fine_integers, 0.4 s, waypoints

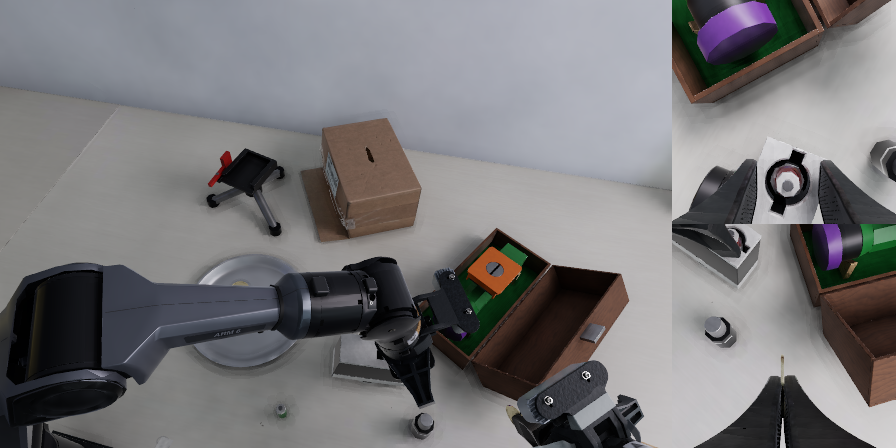R 176 -241 151, 41 39 -83, 70 -72 1, 1. L 253 -105 93, 20 -22 -95, -86 -51 -7, 33. Camera 1 -67 688, 58 15 -80, 25 -97 0
17627,-24115,15141,-26054,-10627,-8081,69,25298,-10529,9276,26153,-15147,4432,3294

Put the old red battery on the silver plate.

17629,-24131,15144,-26059,-10628,-8082,0,25301,-10550,8751,26041,-15251,4443,3225
